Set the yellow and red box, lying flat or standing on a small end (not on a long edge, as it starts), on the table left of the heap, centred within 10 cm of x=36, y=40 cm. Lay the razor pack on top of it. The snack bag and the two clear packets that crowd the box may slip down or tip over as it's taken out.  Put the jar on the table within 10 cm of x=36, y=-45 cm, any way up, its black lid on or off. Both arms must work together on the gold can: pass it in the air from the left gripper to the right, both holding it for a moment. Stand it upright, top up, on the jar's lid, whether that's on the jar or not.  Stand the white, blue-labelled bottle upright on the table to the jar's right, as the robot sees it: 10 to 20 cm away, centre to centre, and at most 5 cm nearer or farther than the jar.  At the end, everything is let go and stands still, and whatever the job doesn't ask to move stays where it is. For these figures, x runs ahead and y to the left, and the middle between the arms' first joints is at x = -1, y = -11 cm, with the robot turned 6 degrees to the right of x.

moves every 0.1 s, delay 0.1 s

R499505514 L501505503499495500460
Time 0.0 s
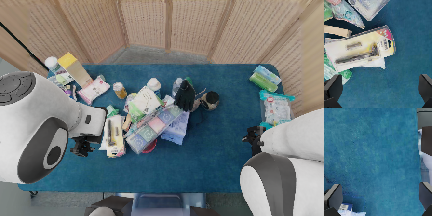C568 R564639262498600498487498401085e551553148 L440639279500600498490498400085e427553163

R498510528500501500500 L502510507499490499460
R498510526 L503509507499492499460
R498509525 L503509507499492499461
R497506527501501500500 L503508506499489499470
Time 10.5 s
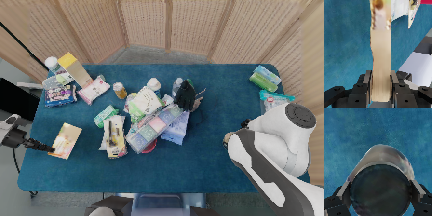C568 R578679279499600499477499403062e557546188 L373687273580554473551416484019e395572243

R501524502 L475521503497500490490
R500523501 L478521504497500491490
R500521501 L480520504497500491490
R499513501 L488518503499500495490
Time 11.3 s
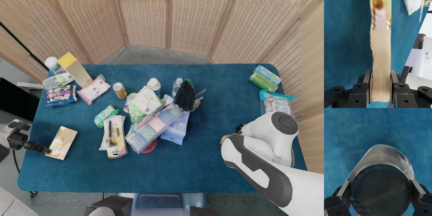C568 R579691280500600499477499403062e559548198 L363702274586541471539409488019e380594251

R500500500501500500523 L499502502500499499518
R500500500500500500523 L499501502500499500518
R500500499500500500517 L500500501500500500509
R500501499500500500509 L490499504
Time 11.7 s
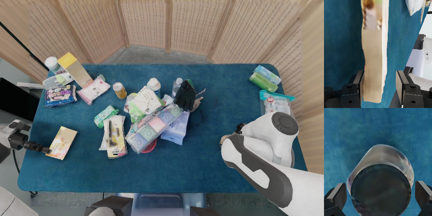C568 R579690280500600500477500403084e559548198 L362702274587541471539409488036e379596251

L480499507
R500491499 L476489508
R500482499 L480479506
R499469498 L489468504
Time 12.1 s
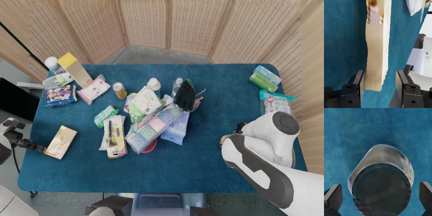C568 R579687280500600501477500403085e558547195 L354698276587540471539409488036e377598250

R500465498 L495465503
R500476499 L500480500
R500488499 L501495499
R500497499 L502505499
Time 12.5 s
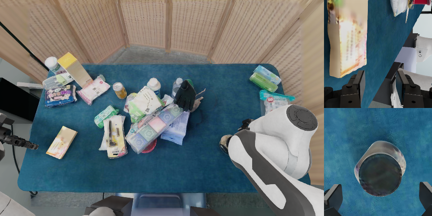C568 R578676280499600500477500403085e556546185 L352689277587540471539409488036e377595249

R500495499 L501503501
R500493499
R500493499
R500496499
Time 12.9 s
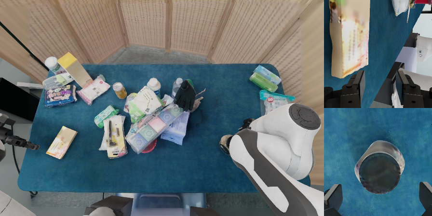C568 R578674280499600500477500403085e556546184 L352690277587541471539409488036e377595249

R500498499
R500500499
hold
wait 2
R489496508499496499500 L509494501501498505500
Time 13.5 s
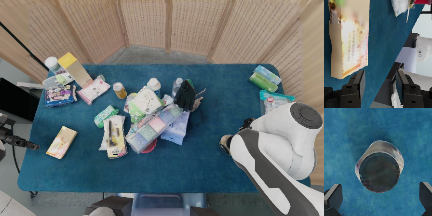C568 R579673280500600500477500403085e556546183 L353690277587540471539409488036e379592248

R477491517500492499500 L518487502501496510500
R481493515500495500500 L516488501501497508500
R484495513499496501500 L516490501501497508500
R483494515499493500500 L515495501501496510500
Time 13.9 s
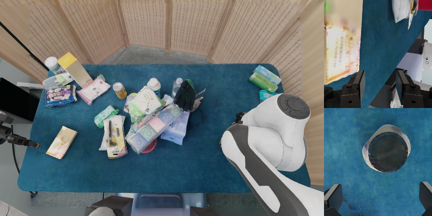C568 R572670285500600500485500401085e555546185 L358685279583550475549414490036e387579245

R470488523500491500500 L523487501502495513500
R481493514500495500500 L516486501501498508500
R486495512500496501500 L513493500500498507500
R481493516500493501500 L514496500500496509500
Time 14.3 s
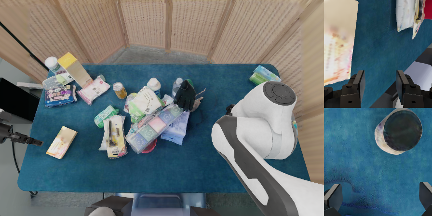C568 R563666291501600500495500400085e554546188 L365681279577561480560421491036e397567239

R470489523499491500500 L523487502502495513500
R481494514499495500500 L517486501501497509500
R486495513500496500500 L514495499500498508500
R481493516500493500500 L517499502500497510500
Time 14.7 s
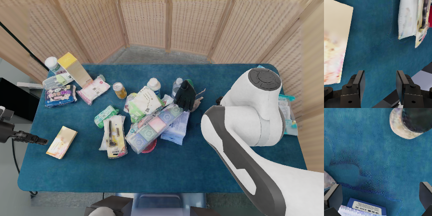C568 R555663298501600500505500400085e554547192 L371677280569571485571430494036e406558230

R470488523500491500500 L527492504502496513500
R482494514499495500500 L519491501501498508500
R487496513499496500500 L516497499501498507520
R481494516500493500500 L519501503500497510520
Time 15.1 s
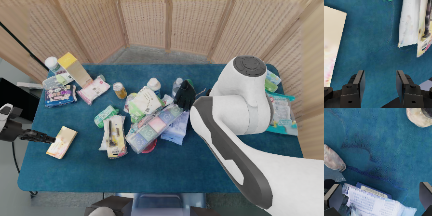C568 R546659304501600500514500401085e553548197 L379674282559580489580440497040e414551220

R469490524500491500500 L533497506501496513516
R482495514499495500500 L522496502501497508507
R486498513499496500500 L517501501501497508500
R481497517500494500500 L521503504501496510500
